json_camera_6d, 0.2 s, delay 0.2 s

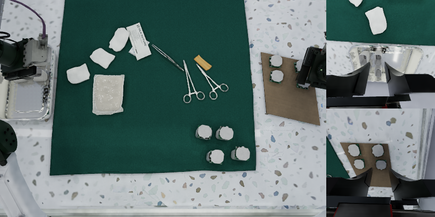R 428 -88 833, 11 -25 96, 98 19 -6, 54. L -385 -115 828, 41 16 90, 6 98 -20, 44. Camera 843, -2 -24 -97
{"right": {"position": [0.428, -0.088, 0.833], "rotation": [0.173, -0.949, -0.263, 0.979, 0.195, -0.058], "gripper": 0.054}, "left": {"position": [-0.385, -0.115, 0.828], "rotation": [0.911, -0.139, -0.388, 0.063, 0.977, -0.203], "gripper": 0.044}}

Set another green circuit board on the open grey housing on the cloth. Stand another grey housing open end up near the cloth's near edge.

{"right": {"position": [0.430, -0.083, 0.858], "rotation": [0.186, -0.943, -0.274, 0.975, 0.211, -0.064], "gripper": 0.054}, "left": {"position": [-0.384, -0.107, 0.857], "rotation": [0.911, -0.130, -0.392, 0.054, 0.979, -0.198], "gripper": 0.043}}
